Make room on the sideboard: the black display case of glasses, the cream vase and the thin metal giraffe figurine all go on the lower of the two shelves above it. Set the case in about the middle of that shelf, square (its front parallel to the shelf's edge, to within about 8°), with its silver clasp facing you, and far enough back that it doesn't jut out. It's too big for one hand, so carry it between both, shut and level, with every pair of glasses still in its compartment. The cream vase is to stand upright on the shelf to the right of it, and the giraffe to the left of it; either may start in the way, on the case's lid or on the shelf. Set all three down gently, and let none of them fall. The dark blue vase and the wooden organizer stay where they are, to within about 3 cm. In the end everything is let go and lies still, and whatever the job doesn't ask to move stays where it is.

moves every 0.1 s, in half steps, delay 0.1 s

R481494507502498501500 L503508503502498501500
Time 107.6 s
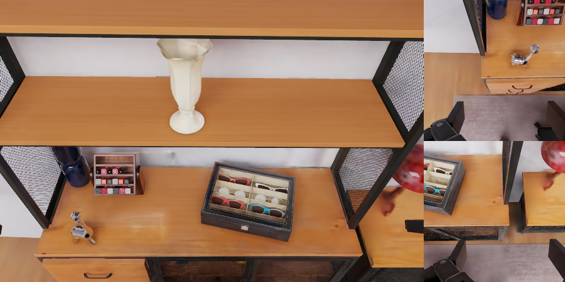C548 R633682345499586552600501501087 L363689341500589546600500500088

R465488515506496501500 L508516506504498500500
R430478528512494503500 L515528511508496501500
R413472538514494504500 L518534513511496500500
R393466544515492505500 L523546517514494502500
R389464547516490503500 L526552520516492503500
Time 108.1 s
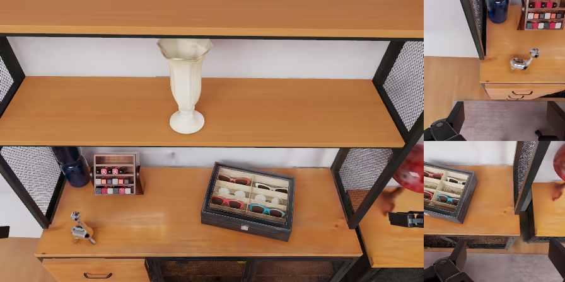C548 R620679350495582557600502505087 L366694343498586551600501503088

R387462546518490504500 L531560523518490504500
R387464546518490504500 L531562523519490502500
R387462546518490504500 L531564523519492502500
R385464547518490504500 L531562525519492502500
R387462548517492506500 L531562523518490504500
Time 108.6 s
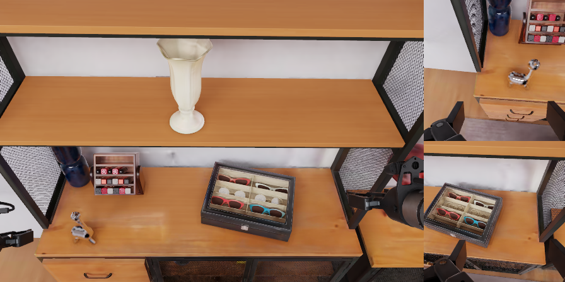C548 R595670360488573567599503513087 L373708348492578562599501510088

R387464548517492506500 L531562523519490502500
R387462546518490504500 L531564523519490502500
R386464545518490504500 L531564525519492502500
R386462545518490504500 L531566523518490504500
R387462546517490506500 L531564523518490504500
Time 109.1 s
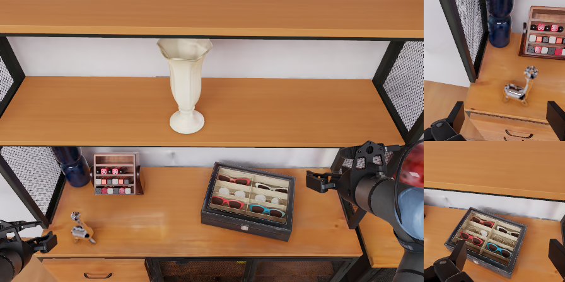C548 R569662371481562576598504521087 L380722353486567573598502518088

R387462546518490504500 L531564523519490502500
R387464546516490503500 L530564522519492502500
R385464547516490503500 L530566522519492502500
R386464545518490504500 L531566523518490504500
R386464545518490504500 L531566523519490502500
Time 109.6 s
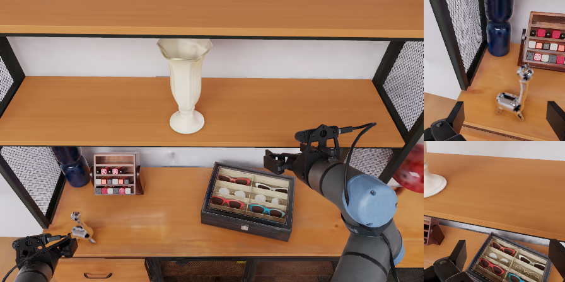C548 R543654381473551582596504529087 L386736359479555581597500525088

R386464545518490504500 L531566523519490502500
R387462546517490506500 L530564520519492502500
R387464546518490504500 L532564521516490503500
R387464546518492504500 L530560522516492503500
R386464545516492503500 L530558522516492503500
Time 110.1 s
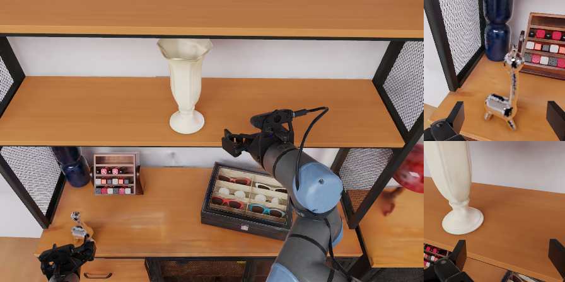C548 R518645392465538586593503537087 L394750364472542586595498532088

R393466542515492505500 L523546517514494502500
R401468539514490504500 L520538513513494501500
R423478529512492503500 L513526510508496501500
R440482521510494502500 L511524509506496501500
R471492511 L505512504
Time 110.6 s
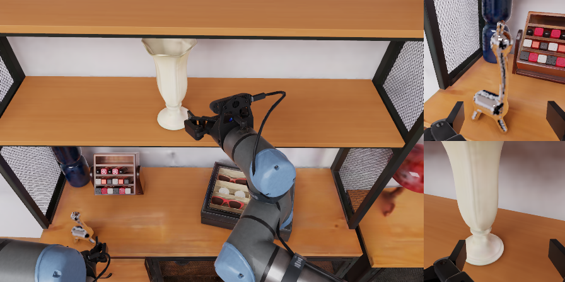C548 R496638400459527587590501543087 L398759367467533588593496536088

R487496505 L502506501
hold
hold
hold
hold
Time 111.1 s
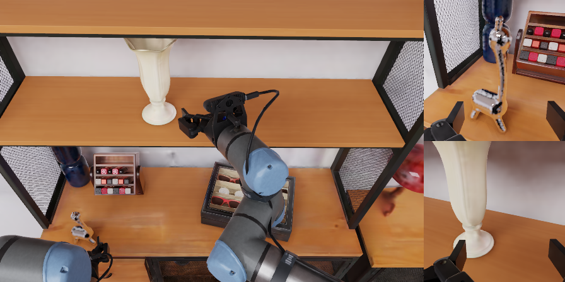C548 R494638401458526587590500544087 L399760368466533588593496537088

hold
R483500510500496500500 L498504510
R465502519500490500500 L493508521
R432502540500480500500 L488512536
R413504553500474500500 L484516541
R403506564500474500500 L484518545
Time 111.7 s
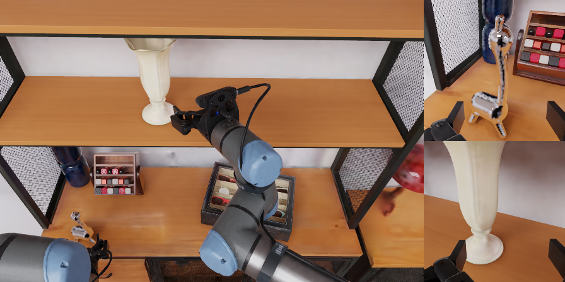C548 R486638406451525583586500551087 L397762372466532588593496537088

R410512565499478497500 L485518544
R428516564499488497500 L484518545501500498500
R441518563500494500500 L484518545
R453520560 L482518545
R456520559 L485516544
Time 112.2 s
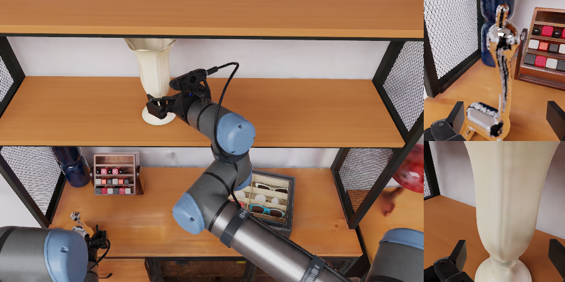C548 R468640420441526577579500561087 L393765382466532589593495537088

R465518550 L486514535
R470516542 L492512527
R486510522 L496508514
R495506511 L499504506
hold
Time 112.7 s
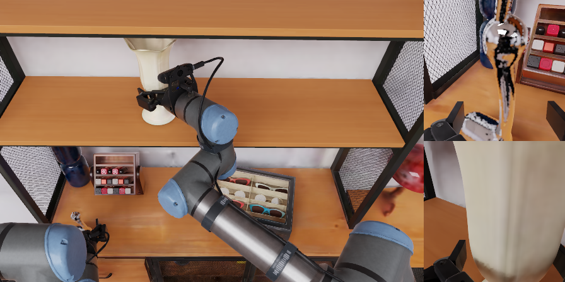C548 R461644429441525576579500561087 L391768388466532589593495537088

hold
hold
hold
R502498501500500500460 L500500500501500498460
R500498500500500500460 L500500500501500498460
R500498500500500500460 L498500499501500498460
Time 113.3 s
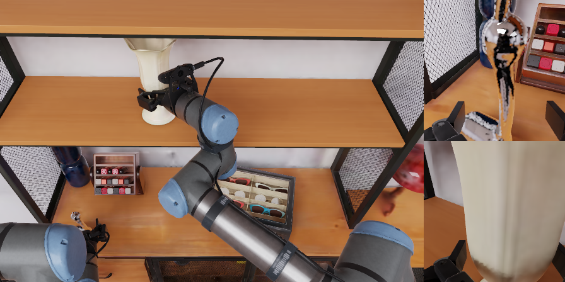C548 R461644429441526576579500561080 L391768388467532589593494537078

R500500500501500498460 L498500499500500500460
R500500500500500500460 L500500500500500500460
R500500500500500500460 L500500500500500500460
L500500500500500500471
L500500500500500500485
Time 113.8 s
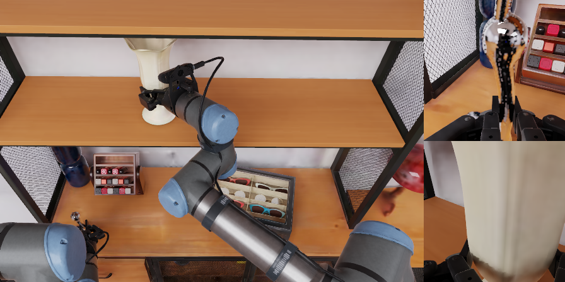C548 R461644429441526576579500561073 L391768388467532589593494537015

L500500500500500500486
L500500500500500500486
L500500500500500500486
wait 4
R500494500 L500494500
R500488500 L500488500
R500476500 L500476500
R500470500 L500468500
R500472500 L500470500
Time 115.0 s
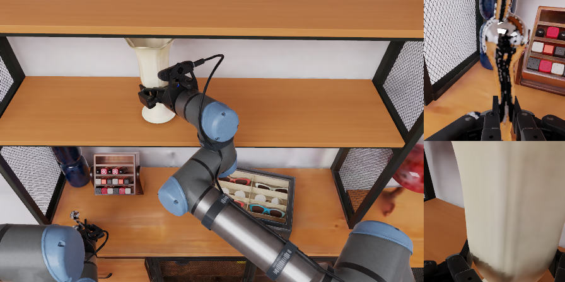C548 R461641429441526576579500561073 L391766388467533588593494537014

R500478500 L500476500
R500488500 L500488500
R500494500 L500492500
hold
hold
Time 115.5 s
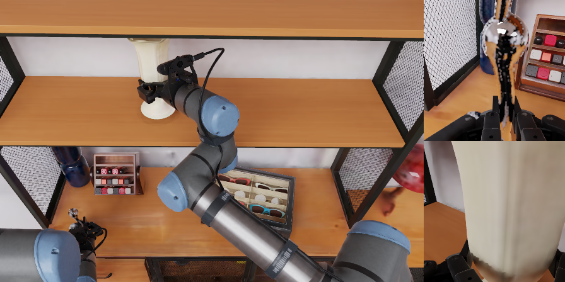C548 R461638429441526576579500561073 L391762388467532589593494537014

R515498500 L501476494
R530498500500504500490 L500456489500502500490
R558498502500506500490 L502416477500506500490
R575492503500510500490 L500396470500510500490
R594494505500510500490 L500374465500510500490
R601492506500512500490 L500372465500510500490
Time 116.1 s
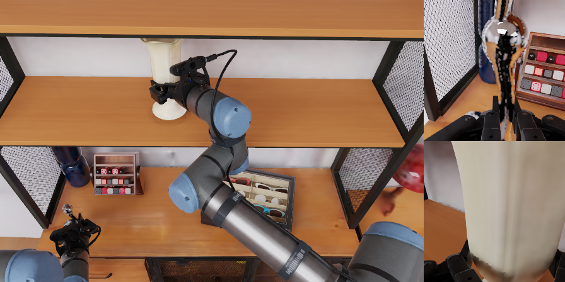C548 R471639430444527579581500558073 L391748384470533590594494533014

R607494506502512501490 L501368468502510501490
R605492505502512501490 L501368468502510501490
R606494504501512503490 L501368474502510501490
R606492504499512502490 L500366476500510500490
R608494504499512502490 L498364484500510500490
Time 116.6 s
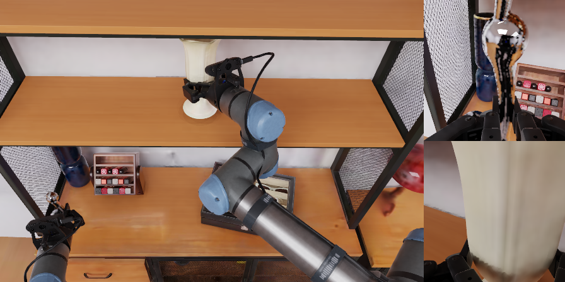C548 R494639431451526583586500550073 L392718377477533592596494526014

R607492506500512500490 L499364487500508500490
R608494504502512501490 L501364492502508501490
R606494504502512501490 L501364494502508501490
R606496504500512500490 L501362498502510501490
R605494505500512500490 L501362498500508500490
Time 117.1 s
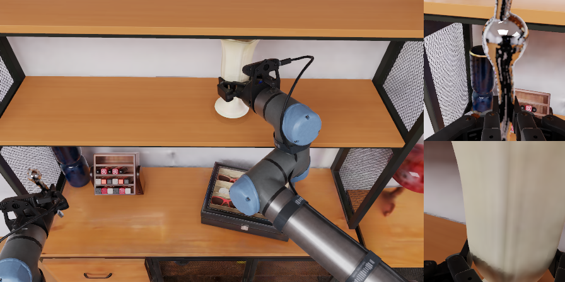C548 R518638432459526588591500542073 L392688374484533593598494519014

R606494504500514500490 L501362498500508500490
R606496504502512501490 L501364498500508500490
R606496504502512501490 L500364500502508501490
R607496506500512500490 L499364502502508501490
R606494504500512500490 L499370522502508501490
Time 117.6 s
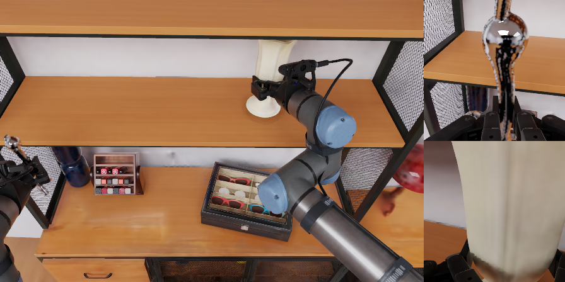C548 R541638433468526591594500533073 L392658374490533594599494513014

R606494504500512500490 L500378539500508500490
R604496503502512501490 L500412579500508500490
R605496505500512500490 L497440604
R606496504500512500490 L497478628
R606496504500512500490 L498490631500502500490
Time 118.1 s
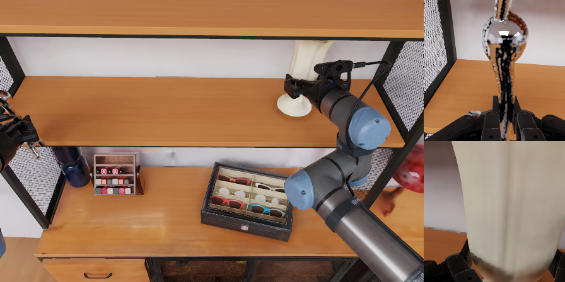C548 R565638435477526594597500524073 L392637389495533594600494507014

R604498503502512501490 L499504633
R605496505502512501490 L499502633500504500490
R597496504500512500490 L500504632
R591496503500510500490 L498504631
R567508502500508500490 L499510609
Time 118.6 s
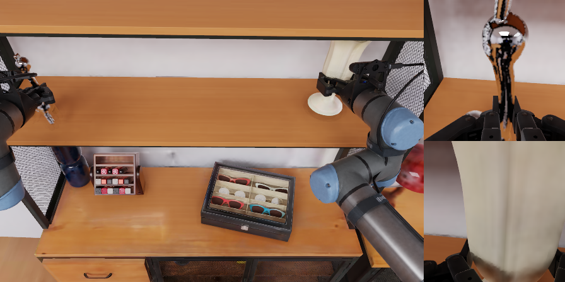C548 R588638436485526595599500515073 L391637419497533594600494505014

R550520501 L497514591502502501490
R522524499 L499524550
R512522497 L502530525
R501514498 L501526503
R501512498 L499520502
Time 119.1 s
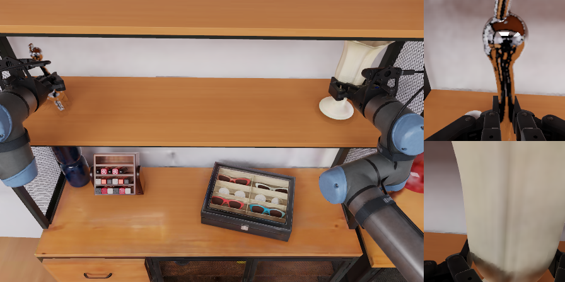C548 R596642436488526596599499513073 L391642434498532595600494504014

R501506498 L499510502
R501510498 L500510500
R500504500 L500506500
L500504500
L500504500
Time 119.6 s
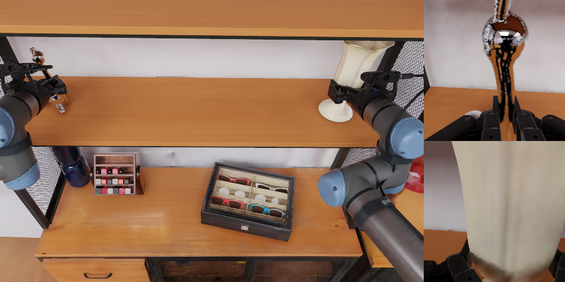C548 R596644436488526596599500513073 L391644434498532595600495504014

L500504500
L500504500
L500504500
L500504500
L500504500
L500504500
L500504500
L500504500
L500504500
L500504500
R500500500500500500515 L500504500498500499540
R500500500500500500515 L500504500498500499540
R500500500500500500515 L500504500498500499540
R500500500500500500512 L500498500500500500531
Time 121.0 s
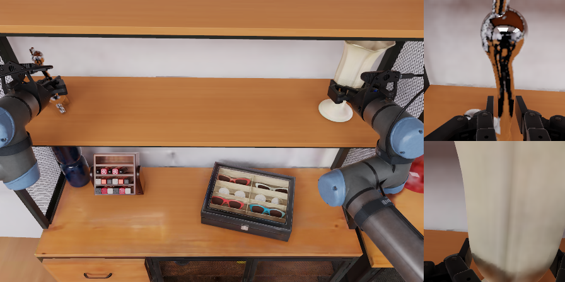C548 R596644436488526596599500512081 L391645434498533594600494504032

L500498500500500500520
L500498500500500500508
hold
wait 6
R502500486 L500500480
R504500471 L501500459
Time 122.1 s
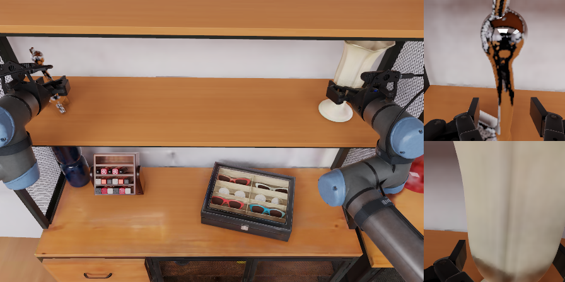C548 R596644436488526596599500512087 L391645434498533594600494504058

R506500442 L502500418
R509498425 L502496393
R511496406 L503496372
R512494400 L503496370
R512496396 L504500368
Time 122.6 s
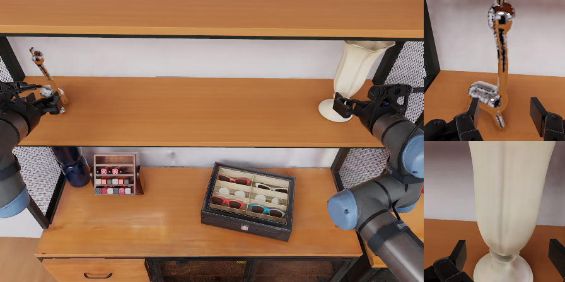C548 R598644421488526596599499512087 L392644413498533594600494504058

R512498396 L504500368
R514500396 L515516373502506505500
R514502396 L526532378504512511500
R512516400500498496500 L548562408504522520500
R508528403500494491500 L559578432506528525500
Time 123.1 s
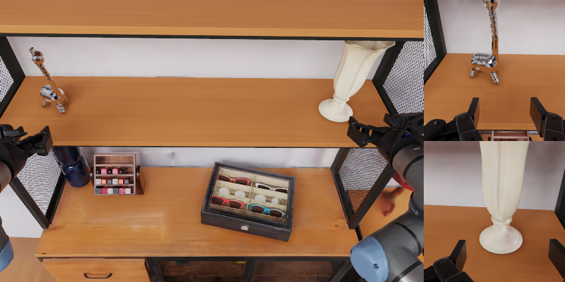C548 R601644398488526596599499513087 L395648385501532595600498499058

R504554418500488485500 L569594468507534527500
R502572431500484480500 L571596484509534528500
R497592457501482474500 L571596497509534528500
R495596472502480472500 L571598497507534529500
R492602490502480470500 L570598496507534529500
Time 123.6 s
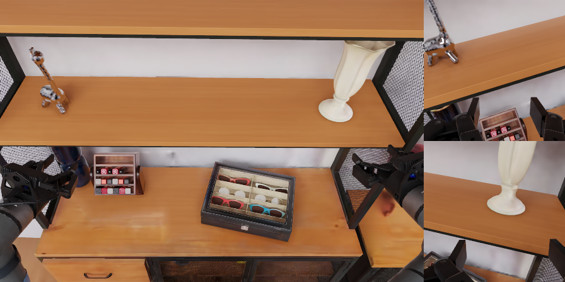C548 R601659382482528594596485523087 L410668378519528594595520475058

R494602493502480472500 L571600497507534529500
R493604497502480470500 L571600497507534529500
R494604495502480472500 L571600497507534529500
R493604497500478470500 L572600500507534529500
R492604499500480471500 L573602504509534528500
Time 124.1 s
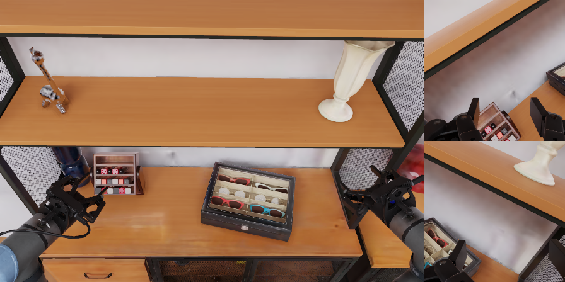C548 R599682381474531591585464537087 L426690378537530588578542453058

R492604503500480470500 L578602513507534527500
R491606505502480472500 L579602520507534527500
R492604512502480472500 L582600532507534529500
R493604515501480474500 L579596540507532527500
R493602521501482474500 L580592551506530525500
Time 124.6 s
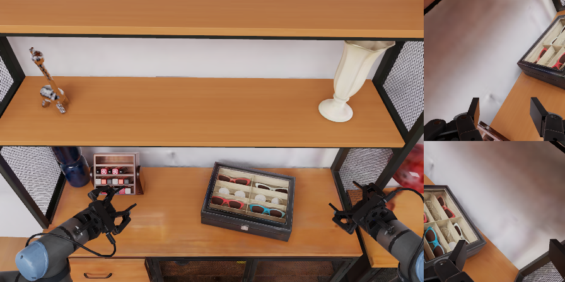C548 R597705382467538587568446549087 L444713382552535578552560439058

R493602521501482474500 L578590557505528522500
R490600526501482474500 L578584566505526522500
R491600529501482474500 L576582569506524520500
R491598535502482477500 L575580573506522520500
R491596540502484477500 L574582575504522520500
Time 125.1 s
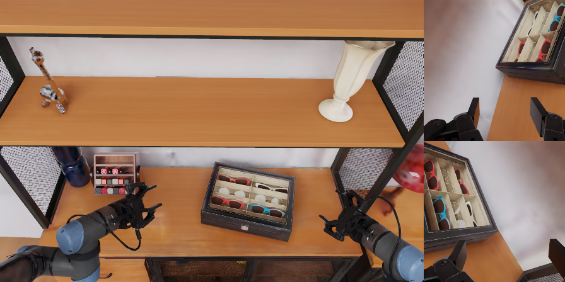C548 R595728388463544582548434558087 L461733396561541568527570434058

R492594542501484478500 L574580575504522520500
R491594544502484477500 L573580577504524520500
R491592544501484478500 L572580574506524520500
R490592546501484478500 L572580574504522520500
R492584542500486480500 L572578569505522518500
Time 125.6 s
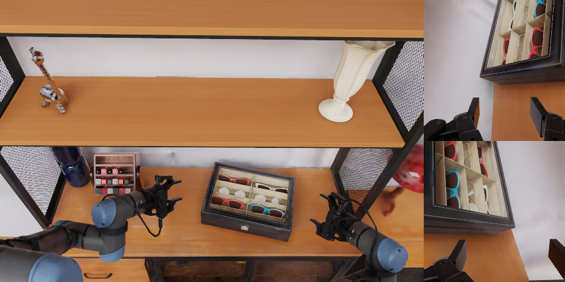C548 R593750397461550577528426562087 L478750414565549558503575434058

R494576539501488483500 L567574570503520517500
R495554526501492487500 L551558552505516513500
R498538519501494492500 L538542537502512510500
R499516508 L517522516502506505500
R500506504 L507510508
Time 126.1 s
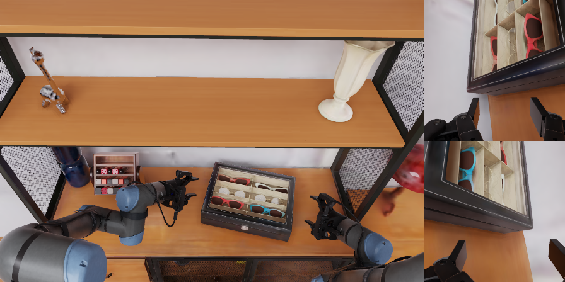C548 R591764404461554575515424563087 L490763426567554551487577437058

hold
hold
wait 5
R499516508500500500460 L503516508500500500460
R497530516500500500460 L506530516498500499460
R495562531498500499460 L514560533500500500460
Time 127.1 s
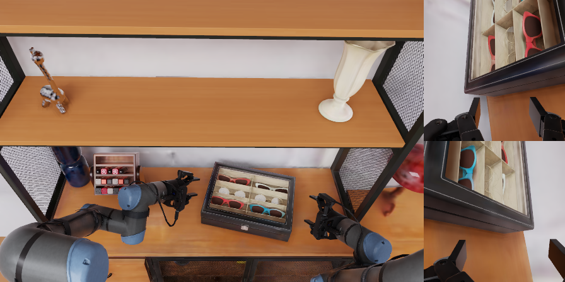C548 R591765405461554575514424563080 L491766427567554551486576437048

R495578540498500499460 L519576541500500500460
R494588543500500500460 L523586546500500500475
R493582541500500500460 L522578543500500500486
R483560528500500500463 L525554527
R477538518498500499478 L528534510
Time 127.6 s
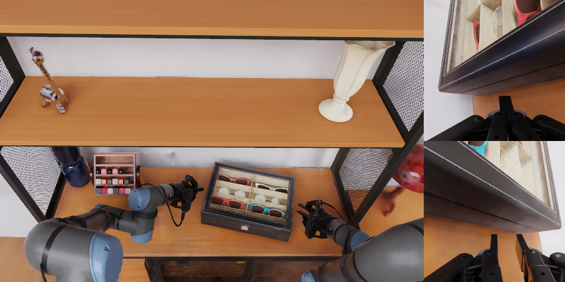C548 R590780413461554575514424563022 L495781435567555551486576437000

R477516507500500500492 L524512500
R482508505 L516504498
R488504501 L509498500
R491502500 L509498500
R494504499 L506498501
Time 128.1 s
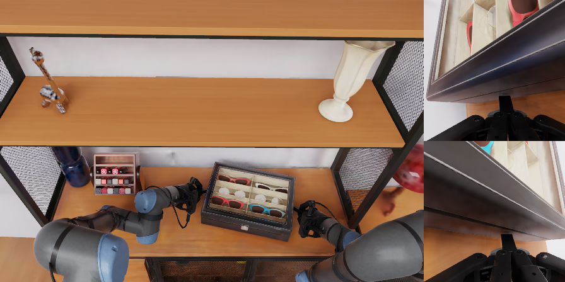C548 R586784416461554575514423563000 L499786436567555551486576437000

R496504500 L506498501
R496504500
R496504498
R496504498
R496504498
R496504498
R496504498
R496504498
R496504498
R496504498
R496504498
R496504498
R496504498
R496504498
R496502498 L504496500
R496502498 L507496499
R496498500 L507492499
R494496499 L510490498
R494488499 L510484498
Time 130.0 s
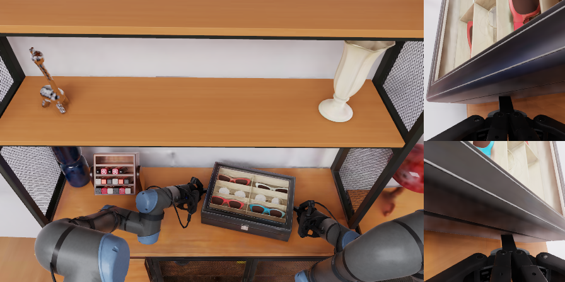C548 R586784416462554575514424563000 L500786436566555551486576437000

R494482499 L510476498
R492474499 L510466498
R492472499 L511462496
R492470499 L511462496
R489470500 L511462494
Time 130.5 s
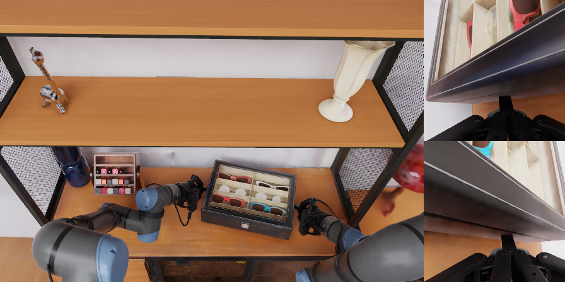C548 R586780416462555575514424563000 L500782436566555551486576437000

R489476500 L511468494
R490480498 L511474494
R490490498 L511482494
R490492498 L511486494
R490496498 L511488494
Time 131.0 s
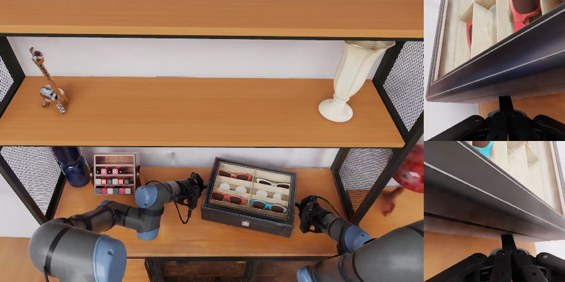C548 R586776416462555575514424563000 L500778436566555551486576437000

R490496498 L511488494
R490498498 L511488494
R489498500 L511488496
R489498500 L511490496
R489498500 L511490496
R490498498 L511488496
R490498498 L511488496
R489498500 L511488496
R489498500 L511488496
R489498500 L511488494
R488488492 L508480486
R485480485500496500500 L506472476501500498500
R480466471 L500458461501498498500
R476458465500492500500 L495448452
R471442452502492501500 L487432435501496498500
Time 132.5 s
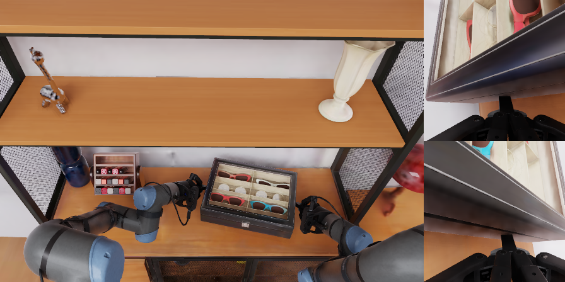C548 R585773413462555574514424563000 L499775432565555552487576436000

R469432447501490503500 L485422425
R463422435499490502500 L480412412501494498500
R464416433499490502500 L478406407503494499500
R460412427500490500500 L475404403501492498500
R461412430502490501500 L476404402501494498500
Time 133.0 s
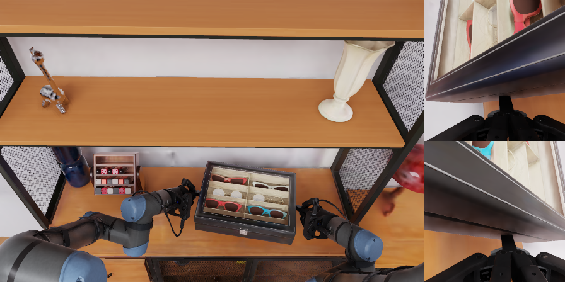C548 R579757400457555572510424564000 L492759415562555556490576435000

R462414428500490500500 L476404402501494498500
R462414428499490502500 L476406402503494499500
R462414428499490502500 L476406402501494498500
R461414430502490501500 L476406402501494498500
R461412430502490501500 L476404402501494498500
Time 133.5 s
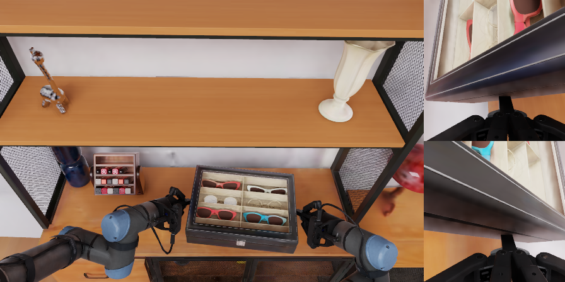C548 R573738385453555569506424565000 L485739394558555560495576435001

R461410430500490500500 L475404403501494498500
R460406432499490502500 L475400410501494498500
R461404436499490502500 L475396414501494498500
R459394444501492503500 L474390425
R461390450500492500500 L477386428501496498500
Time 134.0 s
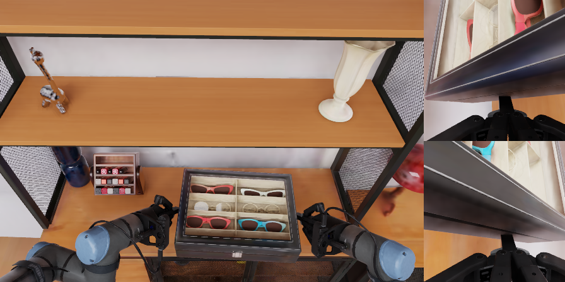C548 R566717370449555566502424565000 L478718374554555563499576435001

R460384458500492500500 L476380441
R460382462500492500500 L475376447501496498500
R458376470 L475368463
R460374476 L477366468
R462370483 L478362481
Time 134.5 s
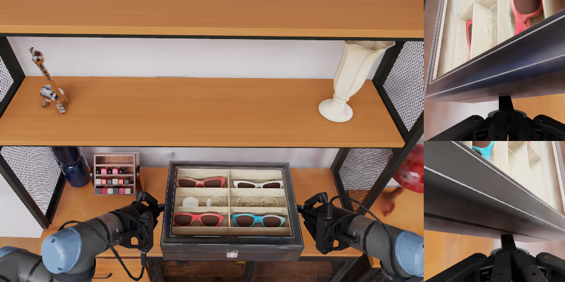C548 R559691362446555564499424565000 L471693363552555565501576435001

R458370490 L476362489
R463370499 L481362498
R460374506 L476366505
R463394523 L482382520
R460410541 L478398539
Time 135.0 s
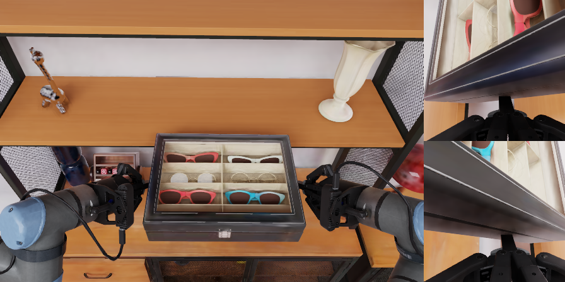C548 R553662362446554564499423564000 L464664363552555565501576435001

R463438567 L482426564
R461452583 L481444581
R466478605 L485470603
R464490620 L485484616
R467504628 L488496624
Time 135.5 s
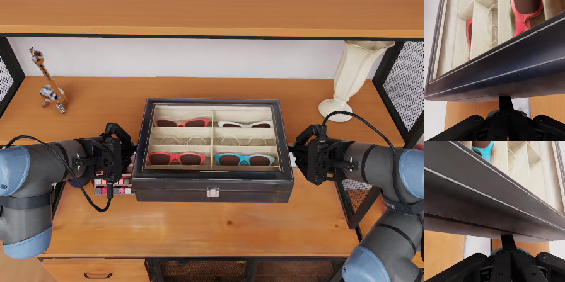C548 R547650380446555564499424564000 L458651381552555565501576435001

R464504629 L485496627
R465506627 L490496625
R462506628 L487496626
R466506625 L491496623
R463506622 L490496620
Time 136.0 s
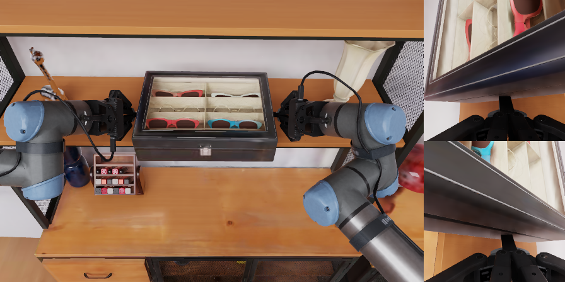C548 R542651410447555564499423564000 L454652411552555565501576435001

R468506606 L493498604
R470506592 L497496591
R472516567 L501504566
R474524552 L503512552
R480534526 L505524524
